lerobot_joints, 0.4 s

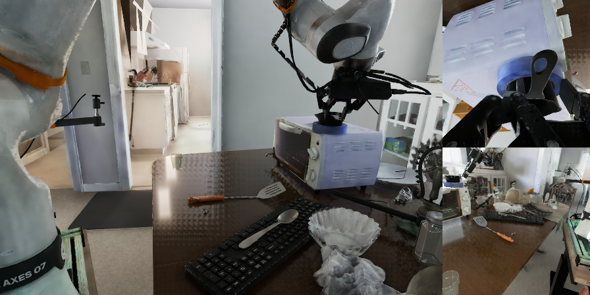R joints -25 32 31 -89 17 139 -63, 785 71 268, 36 44 -82, -76 65 1, 45. Camera 93 -439 394, 49 83 -28, 86 -50 1
{"j1.pos": -25.1, "j2.pos": 32.4, "j3.pos": 30.7, "j4.pos": -88.7, "j5.pos": 16.8, "j6.pos": 139.5, "j7.pos": -63.0, "grip.pos": 50}

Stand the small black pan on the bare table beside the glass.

{"j1.pos": -23.5, "j2.pos": 33.7, "j3.pos": 29.4, "j4.pos": -88.6, "j5.pos": 16.3, "j6.pos": 142.2, "j7.pos": -61.4, "grip.pos": 0}
